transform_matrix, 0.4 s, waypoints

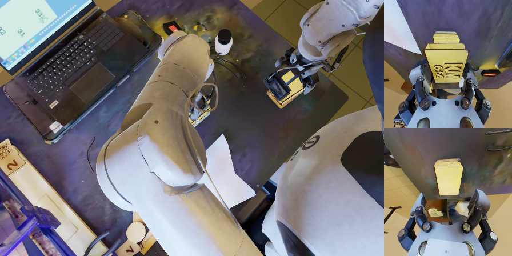R 253 -269 104, 0 0 -100, 98 -20 0, 106. L 413 1 116, 0 0 -100, 100 -4 0, 76. Camera 180 227 951, 20 -21 -96, -72 -70 0
right matrix: 0.204 0.979 -0.004 0.253 0.979 -0.204 0.003 -0.269 0.002 -0.005 -1.000 0.104; gripper: 0.106
left matrix: 0.041 0.999 0.000 0.413 0.999 -0.041 0.002 0.001 0.002 0.000 -1.000 0.116; gripper: 0.076

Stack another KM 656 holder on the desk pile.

right matrix: 0.204 0.979 -0.005 0.253 0.979 -0.204 0.003 -0.269 0.002 -0.005 -1.000 0.105
left matrix: 0.076 0.997 0.000 0.413 0.997 -0.076 0.003 -0.003 0.003 0.000 -1.000 0.114; gripper: 0.036
